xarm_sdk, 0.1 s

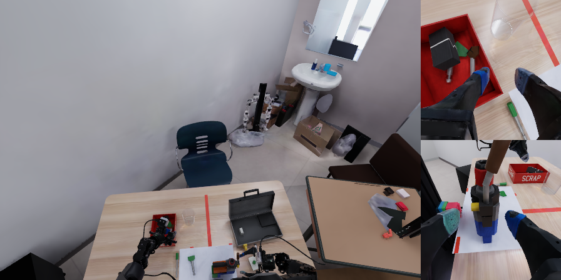R 164 -127 141, 6 99 -16, 100 -6 0, 59. L 352 209 109, 56 -45 -70, -44 -87 21, 34. Camera -103 26 1256, 70 -5 -71, -8 -100 -1
right.set_servo_cartesian([163.9, -127.4, 141.3, -179.1, -80.9, 85.4])
right.set_gripper_position(533)
left.set_servo_cartesian([352.4, 209.2, 108.8, 163.2, -43.2, -15.3])
left.set_gripper_position(309)

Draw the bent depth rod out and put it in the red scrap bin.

right.set_servo_cartesian([163.2, -124.4, 142.9, -179.3, -82.0, 85.7])
right.set_gripper_position(543)
left.set_servo_cartesian([313.3, 157.4, 132.1, 159.0, -48.0, -19.3])
left.set_gripper_position(325)
